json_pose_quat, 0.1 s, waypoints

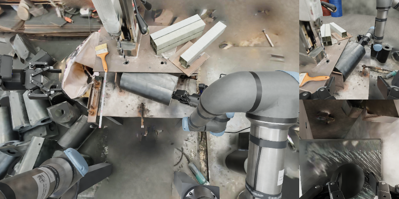R 514 -173 63, 31 88 -36, -13 -34 -93, 56. L 429 282 366, 27 -82 -50, -95 -31 -1, 82. Camera 213 -112 893, 30 8 -95, 10 -99 -5
{"right": {"position": [0.514, -0.173, 0.063], "rotation": [0.556, -0.814, 0.143, -0.092], "gripper": 0.056}, "left": {"position": [0.429, 0.282, 0.366], "rotation": [0.290, 0.702, -0.509, 0.405], "gripper": 0.082}}

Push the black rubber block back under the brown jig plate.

{"right": {"position": [0.520, -0.172, 0.069], "rotation": [0.560, -0.810, 0.145, -0.098], "gripper": 0.057}, "left": {"position": [0.429, 0.283, 0.367], "rotation": [0.291, 0.704, -0.509, 0.401]}}
